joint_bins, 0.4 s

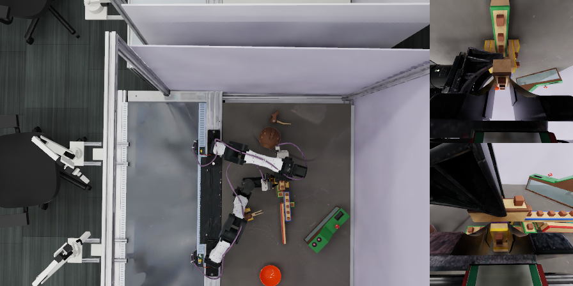R joints 67 138 77 64 63 -3, 349 134 77, 100 8 1, 8 -100 0, 31. L joints -15 106 92 -69 13 -110, 357 141 131, 3 -24 -97, 100 9 1, 31. Camera 56 289 2009, -3 2 -100, 100 1 -3

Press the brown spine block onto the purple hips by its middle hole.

128 129 129 128 128 128 0 128 128 128 128 128 128 0
